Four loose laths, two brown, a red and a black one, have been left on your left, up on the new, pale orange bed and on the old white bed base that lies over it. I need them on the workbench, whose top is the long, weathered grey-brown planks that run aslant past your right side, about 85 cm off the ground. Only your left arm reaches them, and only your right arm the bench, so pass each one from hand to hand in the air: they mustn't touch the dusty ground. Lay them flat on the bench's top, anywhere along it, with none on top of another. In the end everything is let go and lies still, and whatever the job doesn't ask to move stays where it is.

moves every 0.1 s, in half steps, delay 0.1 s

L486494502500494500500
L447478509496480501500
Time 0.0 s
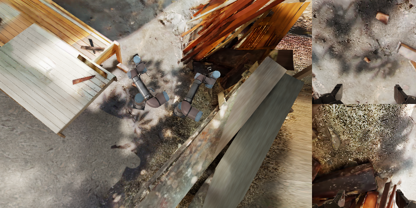C569 R695939509509588547402500520088 L488942548511588547401503517087

L383452516492456499500
L305422518488428500500
L227394508486400498500
L266410501488414498500
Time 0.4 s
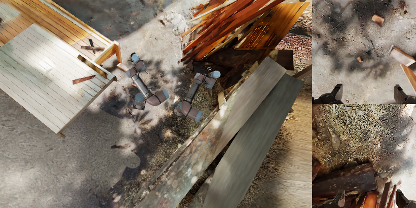C569 R695939509509588547402500520088 L476937549504589545400503501087

L213396478488396498500
L283422474492422499500
L224406442490398499500
L287428448492422499500
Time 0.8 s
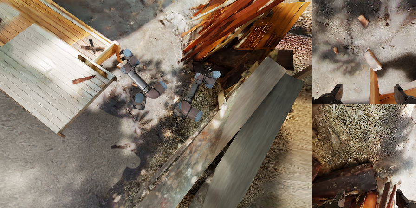C569 R695939509509588547402500520088 L445926548488591539407503463087

L223408404492396499500
L286430420494418499500
L228412367492394501500
L292432391494418501500
